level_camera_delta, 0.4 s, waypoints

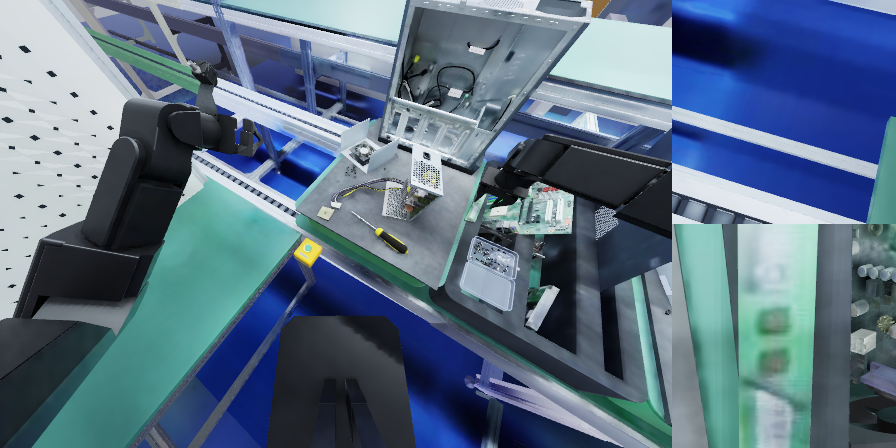R 447 449 342, 8 100 3, 81 -5 -58, 40. L -220 273 394, 20 64 74, 96 0 -26, 93. Base. Camera 485, 0 86 51, 100 0 0

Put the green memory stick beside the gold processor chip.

R510501507500505499499 L500500500500500500501 B500500500
